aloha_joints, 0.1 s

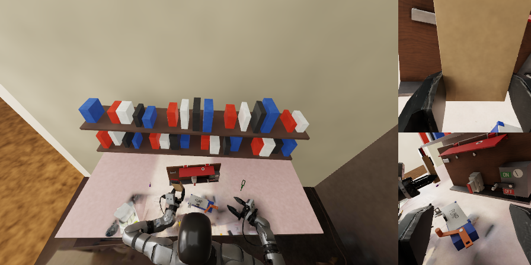R joints 23 -67 -20 -18 82 9 48, 242 -184 157, 61 79 -6, 73 -60 -33, 71. L joints -39 75 -73 -35 -62 -35 53, 317 123 117, 98 -18 -5, -16 -95 28, 54. Camera -69 12 1021, 70 1 -72, 4 -100 3
[-0.678, 1.310, -1.270, -0.603, -1.090, -0.619, 0.917, 0.68, 0.399, -1.167, -0.346, -0.321, 1.428, 0.151, 0.841, 0.89]

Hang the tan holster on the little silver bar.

[-0.694, 1.306, -1.259, -0.570, -1.072, -0.585, 0.983, 0.52, 0.456, -1.152, -0.419, -0.320, 1.401, 0.122, 0.836, 0.90]
